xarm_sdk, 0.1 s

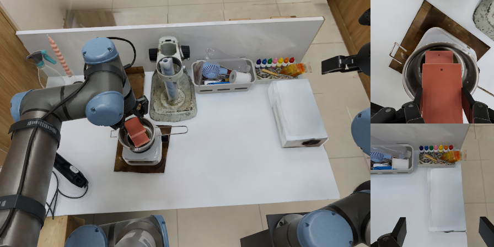R 369 -363 401, 45 1 -89, -1 -100 -2, 87. L 353 200 188, -11 -6 -99, 47 -88 0, 49. Camera -31 48 954, 44 -2 -90, -6 -100 -1
right.set_servo_cartesian([368.6, -362.5, 400.8, -179.0, -26.5, -0.7])
right.set_gripper_position(848)
left.set_servo_cartesian([352.8, 200.0, 188.2, 179.9, 7.4, 27.8])
left.set_gripper_position(472)

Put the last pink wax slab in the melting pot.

right.set_gripper_position(849)
left.set_servo_cartesian([352.9, 200.0, 177.7, 180.0, 7.7, 27.8])
left.set_gripper_position(322)
